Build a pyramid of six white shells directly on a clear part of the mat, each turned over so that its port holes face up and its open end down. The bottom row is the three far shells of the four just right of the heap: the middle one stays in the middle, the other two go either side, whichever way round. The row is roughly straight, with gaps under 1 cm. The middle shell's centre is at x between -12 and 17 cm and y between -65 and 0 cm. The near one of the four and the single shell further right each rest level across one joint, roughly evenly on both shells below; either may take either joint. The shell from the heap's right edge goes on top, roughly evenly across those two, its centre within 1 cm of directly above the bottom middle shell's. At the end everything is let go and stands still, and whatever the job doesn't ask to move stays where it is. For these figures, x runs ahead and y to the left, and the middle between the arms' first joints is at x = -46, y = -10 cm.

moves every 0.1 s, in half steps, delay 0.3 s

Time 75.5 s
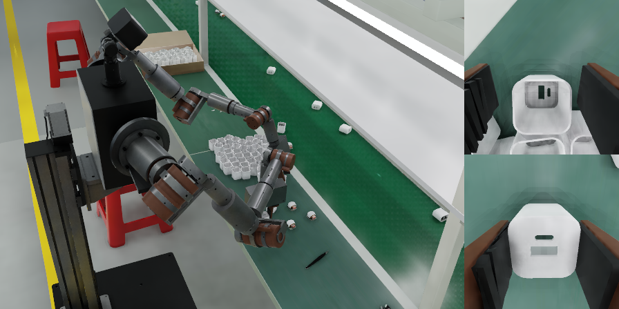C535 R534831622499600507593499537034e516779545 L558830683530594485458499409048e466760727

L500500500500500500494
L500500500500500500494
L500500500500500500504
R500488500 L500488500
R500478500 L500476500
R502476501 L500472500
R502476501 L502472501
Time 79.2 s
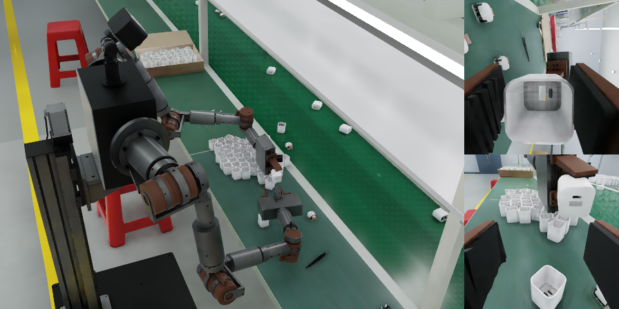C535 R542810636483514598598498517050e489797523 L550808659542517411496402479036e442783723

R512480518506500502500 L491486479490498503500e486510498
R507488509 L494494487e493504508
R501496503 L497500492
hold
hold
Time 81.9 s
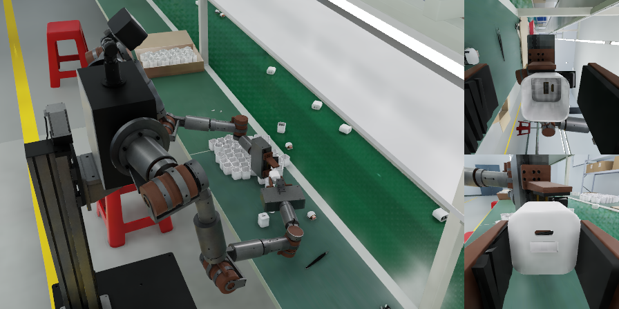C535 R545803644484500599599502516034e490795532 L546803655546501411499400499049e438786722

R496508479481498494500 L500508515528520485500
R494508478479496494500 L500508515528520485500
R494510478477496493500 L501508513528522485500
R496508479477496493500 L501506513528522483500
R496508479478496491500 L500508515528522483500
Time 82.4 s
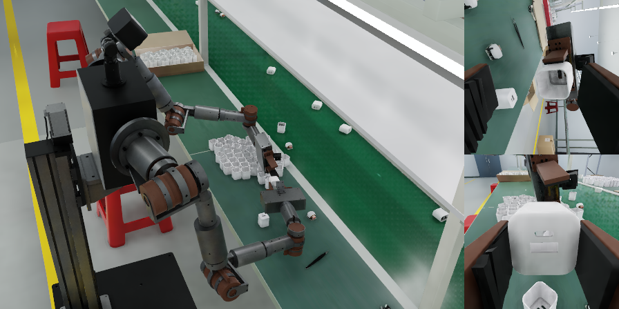C535 R544805638483516597599500517034e492796525 L546806659530517406485404478049e448778729

R496508479478496491500 L500508515528522483507
R496508479477496493500 L501508513528522485507
R496506479477498493500 L501508513528522485500
R497506480477498493500 L501508513528520485500
R496506479477496493500 L500508515529522486500
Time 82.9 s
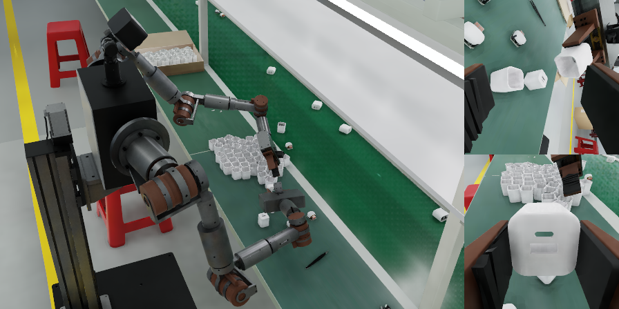C535 R542808632482538591598499520034e497795518 L545809662515539409464416459054e458767732

R497506480478496491500 L500508515528522485500
R497506480478496491500 L501508513528522483500
R495506481477496493500 L499508513528522483500
R497506481477496493500 L497510512528522485500
R497504480477496493500 L499508513528522485500
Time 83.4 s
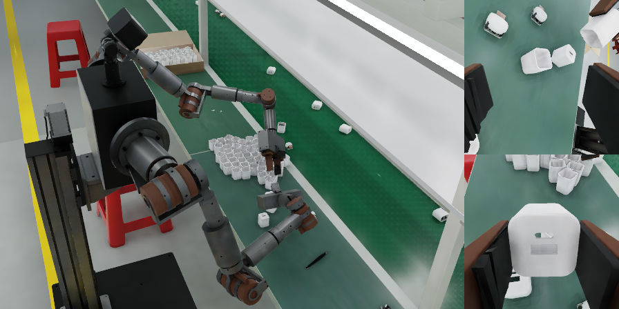C535 R541810627482558579597497524034e505793515 L545812667504561421444436447055e466758733

R497504480477498493500 L501508513528522485500
R499504482480498492500 L501510513527520487500
R497502490489498496500 L499506508514512491500
R499500493487498495500 L500504506516514491500
R498504488479496494500 L501506509525520486500
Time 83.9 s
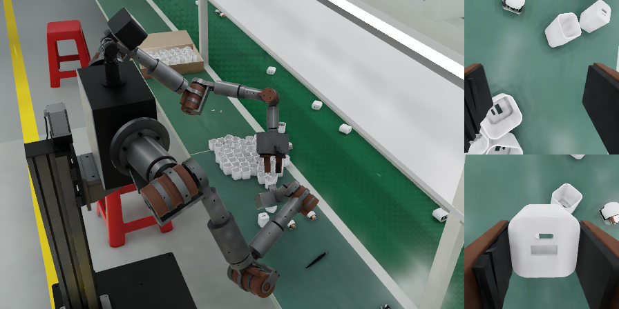C535 R539813621484576563596497528034e512789516 L545815671500580440426460446055e470752732

R499500491479496494500 L500508511528522485500
R499500491479496494500 L497508507528522485500
R499500491477496493500 L500506504528522485500
R499500493477496493500 L500508504528522485500
R500500496477496493500 L500508504522518487500
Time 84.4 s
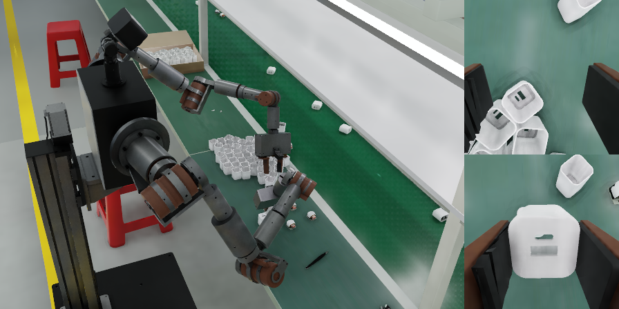C535 R539814617487587548595497531034e518785520 L545817673501591459414480454055e472750731

R500502494478498491500 L499510504519516490500
R500502496480496492500 L499510502510508496500
R500504496479496494500 L498508499504504500500e492520482
R501502498488498497500 L497506501e491524484
R500502500490498498500 L500506496
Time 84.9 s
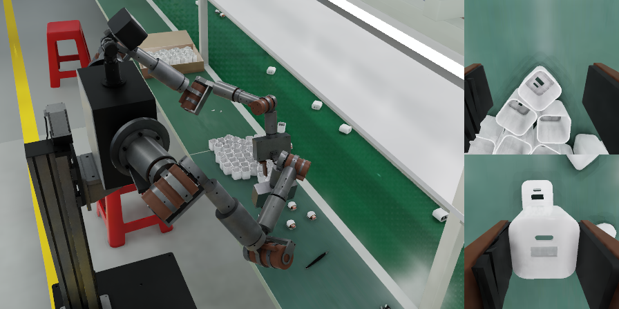C535 R538815614491595529594498534034e523781528 L545819675506597478406498466055e473749729

R500504496483498495500 L500506500
R500502500485498494500 L498506499
R501502503491498496500 L500504500
R500504500494498498500 L500504500
L500504500e493514495
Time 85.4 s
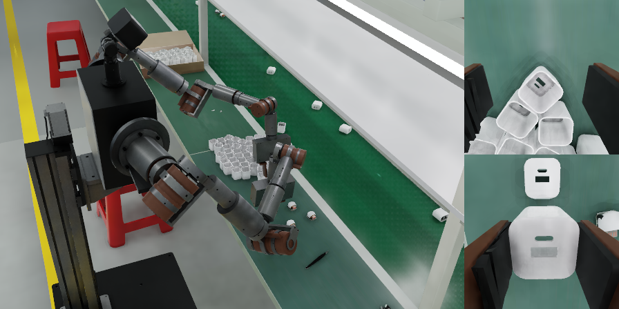C535 R538816613495599512593500537034e525776536 L545820675506598480405500468055e472751726

R500504500 L500506500e494514493
R500506500 L499506497
R500506500 L498504499
R500504500 L500504500
R498504499 L500506500
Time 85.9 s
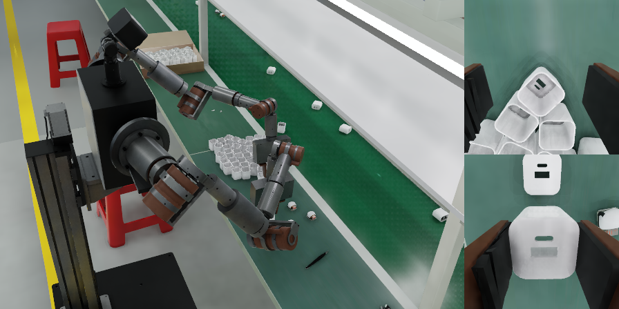C535 R538817613497600508593500537034e526775538 L545822675506598480405500468055e471753725

R500504500 L499506502
R500504500 L497504501
R500504500 L498504499
R500506500 L500506500
R500504500 L499506502
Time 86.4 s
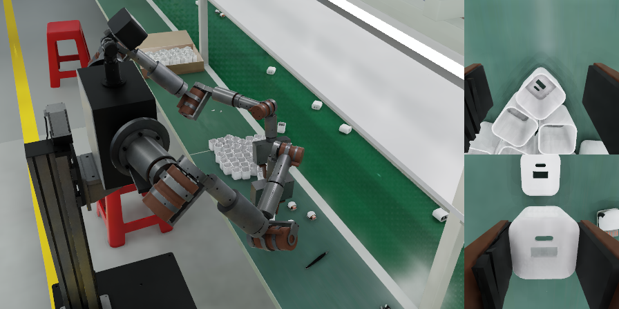C535 R538818613497600508593500537034e526775538 L545823675506598480405500468055e471753724

hold
hold
hold
hold
R498510499 L501502498
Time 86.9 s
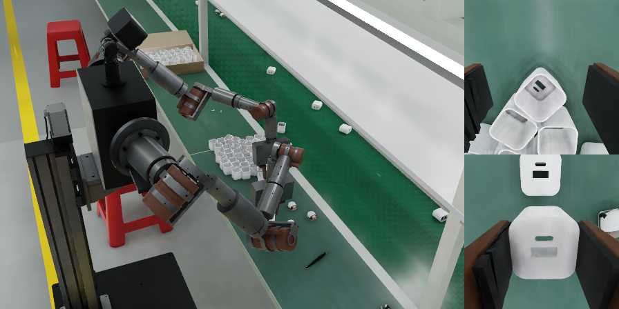C535 R538819613497600508593500537034e525776538 L545824675506598480405500468055e471754724

R497520501 L501506498
R498524499 L501506498
R498524499 L501508498
R498522499 L501508498
R500522500503502499500 L500508500
R500522500 L500508500
R499524497 L500508500500498500500
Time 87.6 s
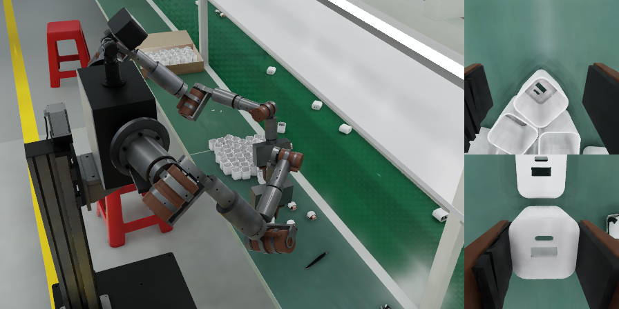C535 R538824613497600508593500537034e524777536 L545825674506598480405500468055e471754724

R498524499 L500514500
R498524499 L500520500
R500518500 L497522503
R500510500 L497522507
R500504500500500500516 L498514506500500500474
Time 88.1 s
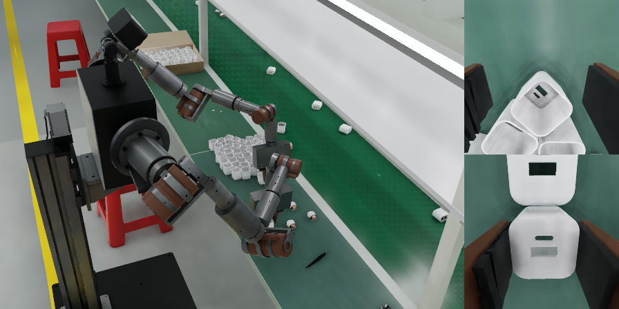C535 R538830614497599510593499537034e522779535 L545828675507598480406500467055e471755723

R500502500500500500516 L497504501500500500474
R500502500500500500505 L500500500500500500488
L500500500500500500488
L500500500500500500488
hold
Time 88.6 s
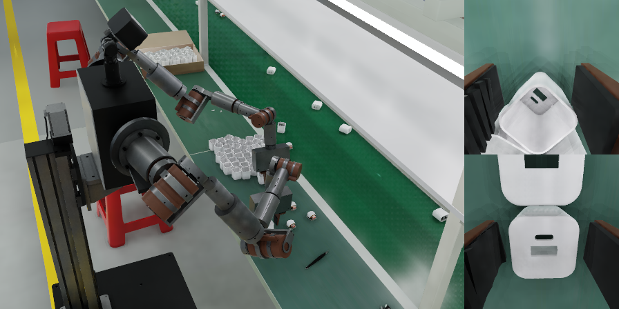C535 R538832614497599510593499537050e521780535 L545831675507598480406500467041e470756723

R500488500 L500488500
R500476500 L500476500
R502474501 L502476501
R502476501 L502476501
R501480503504500501500 L500482500497494503490
R500482504506500502500 L500490500491488505490
R502486505509500504500 L501492498487480510490
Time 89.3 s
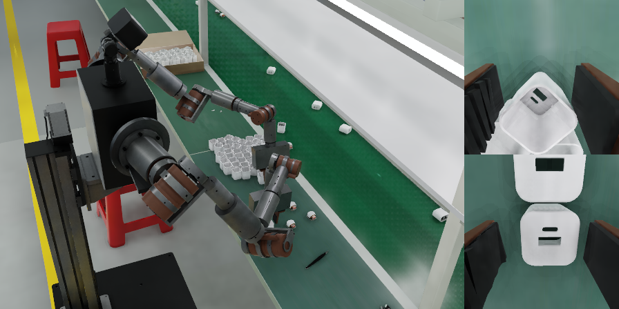C535 R537829613497600509593499537050e522779535 L544828675506598480405500468041e470755724

R503486510513500505500 L501492498483474515490
R503488510517500507500 L499492497481472516490
R504492512519502506500 L499492497481472516490
R504494512520502508500 L500492496480472518490
R502492512522500509500 L500492496480472518490
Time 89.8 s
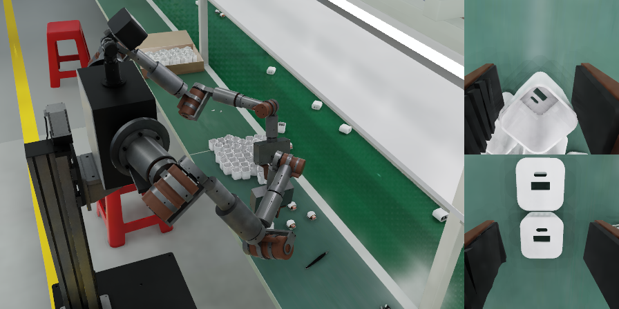C535 R538824615493598518593499537050e522780533 L544825675502595470413487452041e471754725

R503494510520500508500 L501492496481474516490
R502494512520500508500 L501492496478474517490
R504494512520502508500 L500492494478472517490
R503494514520502508500 L500492494480472518490
R502494512522500509500 L500494496480474518490
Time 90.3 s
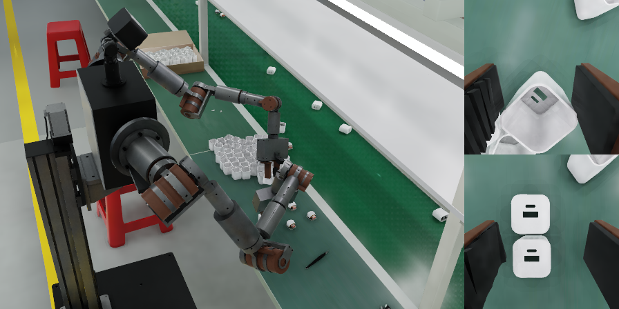C535 R538821620486592538593499537050e520783526 L544823674497588452432463437041e471754725

R502494512522500511500 L500494496478474517490
R502494512520502510500 L500494494478474517490
R503492514520502508500 L500496496477474519490
R504494512520500508500 L500494496477476519490
R502494512522500509500 L500494494477476519490
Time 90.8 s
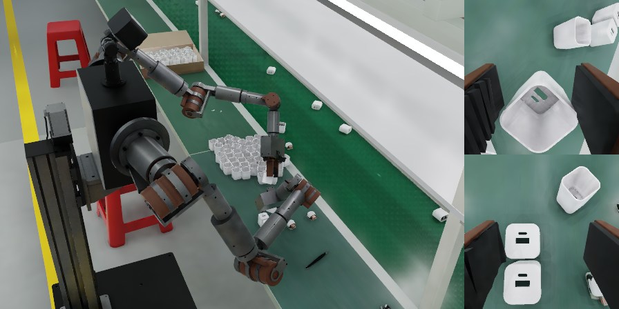C535 R539819624479580556593499536050e516787521 L544820671498575434457440433041e470755726

R502494512522502509500 L500494494479476520490
R502494512520500508500 L500494496479476520490
R501492513520500508500 L500494494477476519490
R503492514520502510500 L500496496477476519490
R501494513520500510500 L498496495479476520490
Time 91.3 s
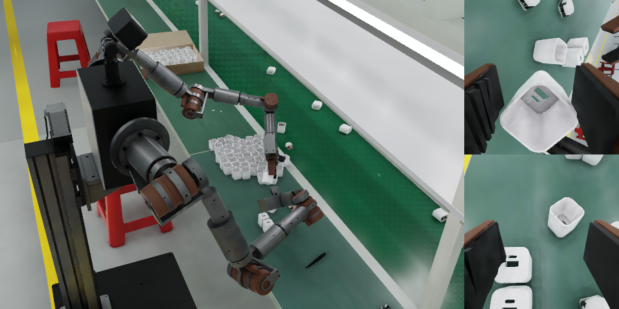C535 R540816627474565572593498536050e511790518 L544818669503559420486421441041e467758727

R503492514522500509500 L498494495478476522490
R503492514522502509500 L498496495478478522490
R501492513522502509500 L500496494478478522490
R503490514520500508500 L500494494478476522490
R503490514520500510500 L499494493478476522490e461540501
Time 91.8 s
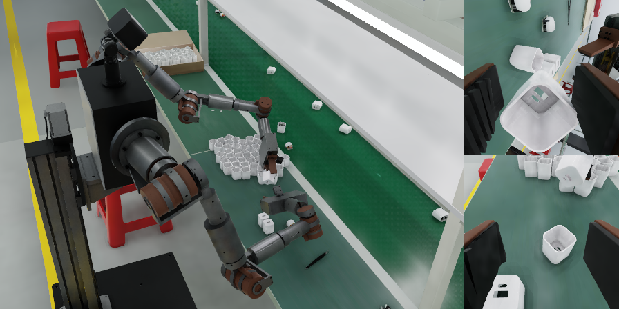C535 R541814631470548582593498535050e507792519 L544817668511544411512411457041e461765728

R504488517522500509500 L497492490478478522490
R505486519522500509500 L496492488478480522490
R504488521520502510500 L496490483478478522490
R506486524520502508500 L496484483480478524490
R504484523520500508500 L496482479480480524490
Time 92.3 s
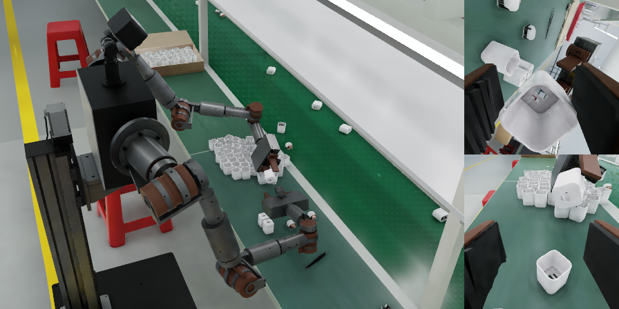C535 R542811635467525591594499535050e503793524 L545814666526528407541410484041e451775728

R506484522519500507500 L497484480480480522490
R508482523515500506500 L496484479482480523490
R507482525511500504500 L496484479482482523490
R506482524507500503500 L496484479488488514490
R506484522 L495484481494492509490e478512500
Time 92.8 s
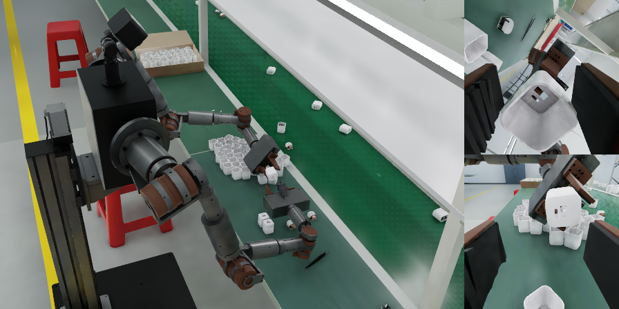C535 R543807641466506594594500534050e503791533 L545809661540517410561421512041e440785723

R504490512 L496492490e488506508
R501496503 L496500494
hold
hold
hold
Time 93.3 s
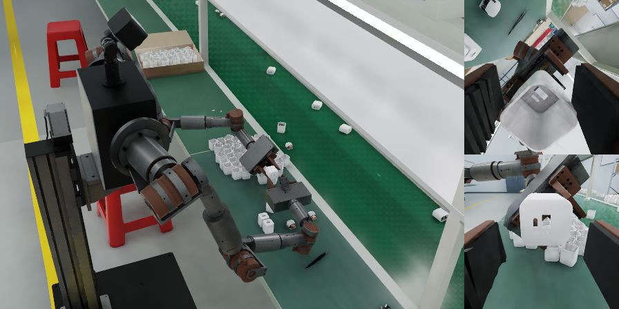C535 R545803646466500594594500534050e505789538 L544805656546514412567429524041e433789719

R499498508
R497496514
R496496516501498503500
R496498516501496503500
R494498519
R493498523 Le502498516
R495498513500500500479 Le502498516
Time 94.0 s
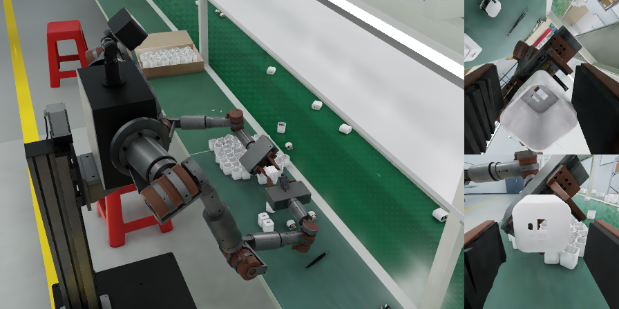C535 R545803648466500594594501534050e505788539 L544805656546514412567429524041e433789719

R499498502500500500479
R500500500500500500494
R500500500500500500494
R500500500500500500494
R500500500500500500504 L500500500500500500514
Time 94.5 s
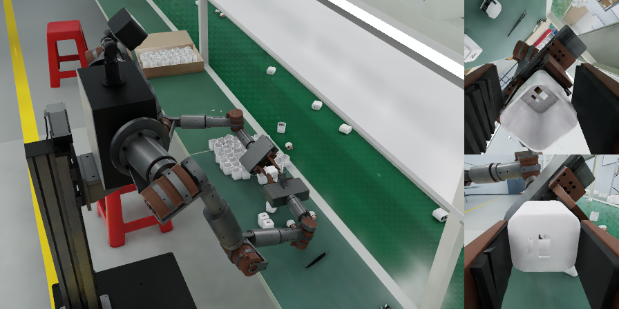C535 R543803652465499594594501535035e506787542 L544805657547514413567429524041e433789721

L500500500500500500513
R504500489 L497500512
R506500479 L493500523
R504502478498500499500 L497502525505502498500
R502504479494500498500 L501504520509506495500
R500506478491500496500 L505506519516510491500
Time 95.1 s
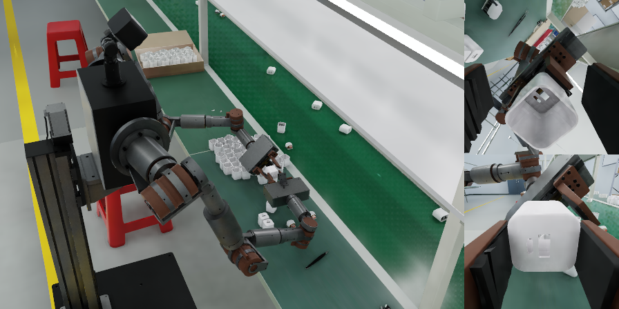C535 R543802651465499594594501535035e506787542 L544805657547514413567429524054e433789722

R496506479487500495500 L510506519523514490500
R493506480483500493500 L510506517526516489500
R491508479481498493500 L513506516529518486500
R492508477480498492500 L513506516530518484500
R493508480478500491500 L513506516529518486500
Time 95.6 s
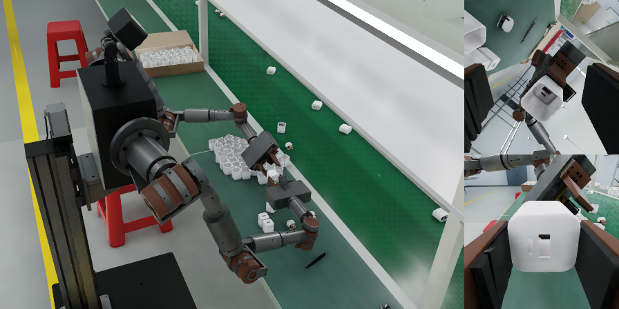C535 R544803645465508593594501535035e505789535 L544807663540524411563423508054e438785728

R493506480477500488500 L513506516531518487488
R493506480476498490500 L512506518531518487488
R493508480478498491500 L511506515529518486500
R496506479478500489500 L513506516530518484500
R494506478477500488500 L512506518531520487500
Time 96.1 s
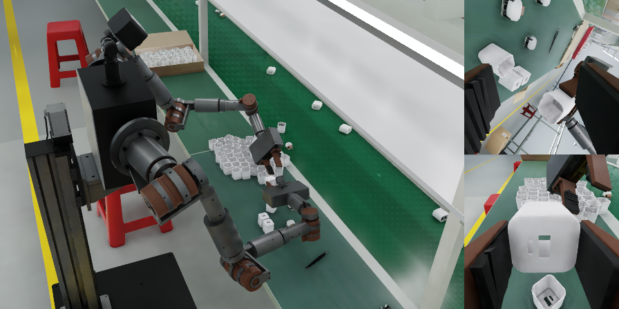C535 R542805640466530589593501536035e507791527 L547809667529545415551418474045e448776734

R493506480476498490500 L510506517531520487500
R495506481478498491500 L513504516530518484500
R495504481478500489500 L513506516529518486500
R495506481477500488500 L513506516529518486500
R495504481478500491500 L511506515531518487500
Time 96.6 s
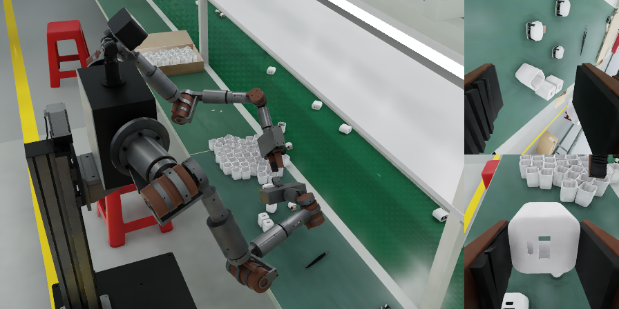C535 R540807634469552579593501536035e511789522 L550812671522565427532424443043e457767736

R495504481478500491500 L511506515531518487500
R495504481478498491500 L513506516529520486500
R495504481478498489500 L510506517529520486500
R495504481477500488500 L511506515529518486500
R497502490487500495500 L507504509516510491500
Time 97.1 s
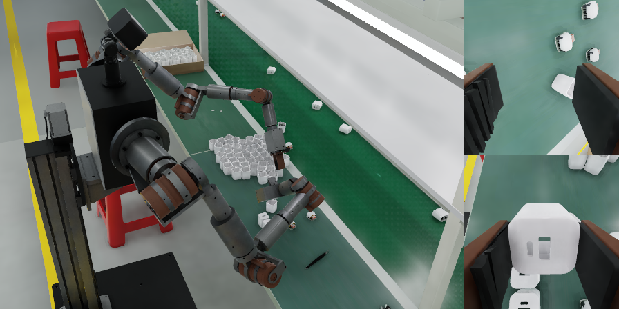C535 R538809629473569567593501536035e516787521 L552814676520580443513440421043e463761736

R499500493489498496500 L506502507518510492500
R496502488480500492500 L507504509529516488500
R497500490477500488500 L507504509529520486500
R499500493478498491500 L505506509529520486500
R499500493478498491500 L503506508529518486500
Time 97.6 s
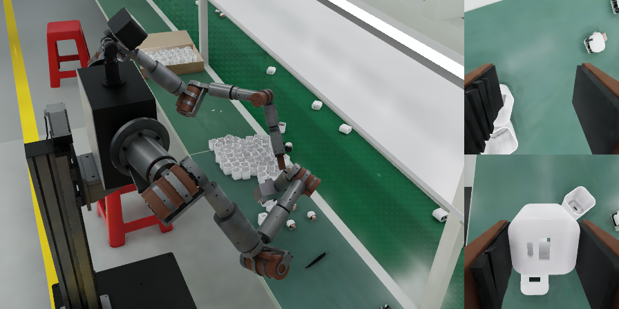C535 R537811623479584551593501536035e521783524 L555816681523590463494463407043e466757736

R499500493478500489500 L502508505529518488500
R499500493478500489500 L503508503523514490500
R497502492478498491500 L503508503518510492500
R498502495478498491500 L501510503510506496500e493520480
R500504496480500492500 L500510500e489526478
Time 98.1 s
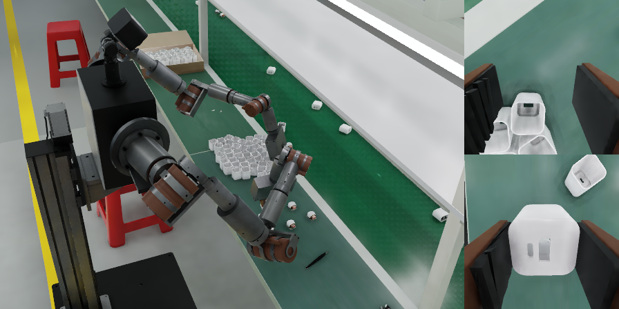C535 R536811620488594531593500537035e526777532 L556818683530594484474492404043e468755734

R498502499489500496500 L499508497
R497502501489498496500 L499506497
R499504497483500493500 L501506498
R500502500485500494500 L500506500
R500504500489498496500 L500504500
